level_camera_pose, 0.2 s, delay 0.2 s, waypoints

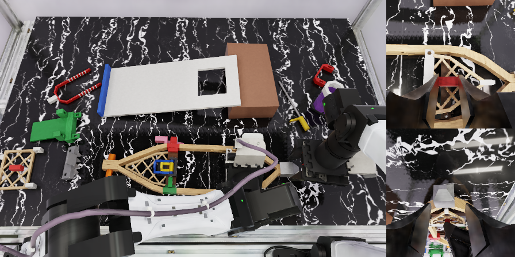R 258 654 223, -3 100 -1, -7 -1 -100, 48. L 130 670 236, 10 46 88, 99 -10 -7, 26. Camera 724, 1 89 45, 100 -1 0
R565664306497600499493499400048 L533668309510546588599490493026

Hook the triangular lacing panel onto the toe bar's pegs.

R565668307496600501496501400048 L533668309510545589599489494013
